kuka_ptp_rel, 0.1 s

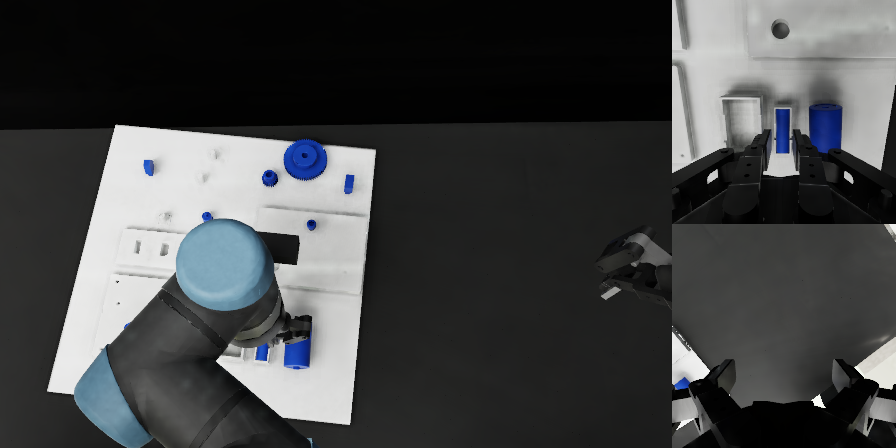R joints -203 -116 115 -90 -91 17, 337 -254 309, 1 -2 -100, -65 -76 1, 85. L joints -219 -87 134 -136 -90 -32, 382 109 56, -1 1 -100, -12 -99 0, 21. Camera 224 19 848, 36 -1 -93, -2 -100 0

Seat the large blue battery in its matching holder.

L: PTP_REL {A1 -0.05, A2 -0.25, A3 -0.22, A4 0.58, A5 0.00, A6 -0.05}
L: GRIP(43.0)
